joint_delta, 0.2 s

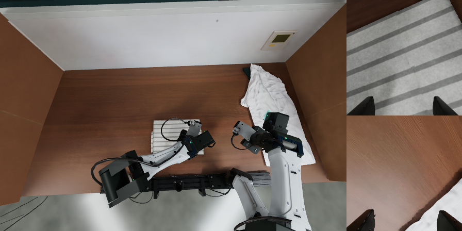R joints -23 59 48 -64 0 -73, 184 -327 157, 25 -11 -96, 73 -63 26, 49. L joints -65 105 62 -30 -28 -37, 235 -56 79, 54 -5 -84, -33 -93 -15, 47. Camera 62 26 804, 37 -1 -93, -4 -100 -1

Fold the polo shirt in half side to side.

R462540545494485484501 L498567579477483412499
